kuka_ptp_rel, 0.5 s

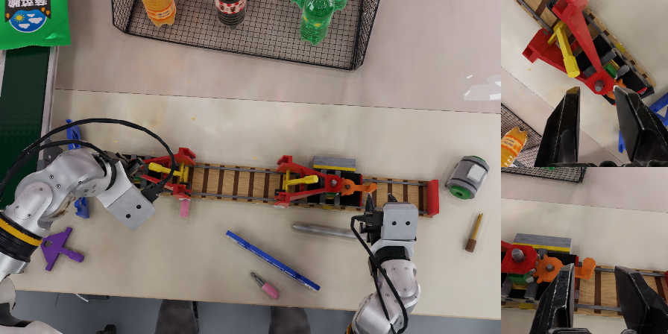R joints -7 -10 -26 -46 -16 71 42, 292 -247 100, 88 0 -47, 2 -100 4, 29. L joints -81 78 -68 -2 -1 -18 -73, 309 173 134, 21 -15 -97, -63 74 -25, 25. Camera 139 -29 850, 26 1 -97, 3 -100 0

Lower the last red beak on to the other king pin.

R: PTP_REL {A1 -0.39, A2 1.93, A3 -0.35, A4 1.31, A5 0.00, A6 0.14, A7 -1.21}
R: GRIP(28.7)
L: PTP_REL {A1 5.65, A2 8.52, A3 -4.80, A4 9.06, A5 41.11, A6 -19.68, A7 37.24}
L: GRIP(23.8)
